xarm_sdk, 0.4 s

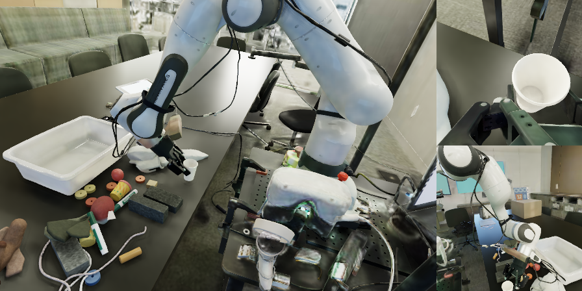R 420 -37 67, -63 -27 -73, -39 92 0, 51. Camera 181 675 644, 16 -84 -52, -95 -28 16
arm.set_servo_cartesian([420.0, -36.9, 67.5, -179.6, -43.4, -157.4])
arm.set_gripper_position(516)

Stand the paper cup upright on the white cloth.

arm.set_servo_cartesian([423.5, -45.6, 42.3, -180.1, -42.1, -155.5])
arm.set_gripper_position(522)
